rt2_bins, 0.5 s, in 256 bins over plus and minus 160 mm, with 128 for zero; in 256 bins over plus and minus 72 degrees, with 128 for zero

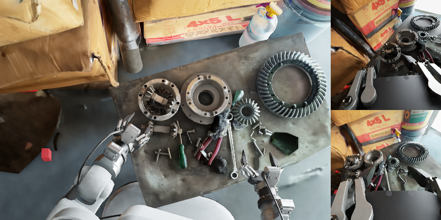R 302 -185 239, 78 24 -58, 20 -97 -14, 89. L 304 201 235, 73 -17 -66, -28 -96 -6, 60. Camera 178 85 1399, 15 4 -99, 27 -96 0

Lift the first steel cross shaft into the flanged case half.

0 132 161 114 172 135 139 32 149 124 119 153 156 92 149
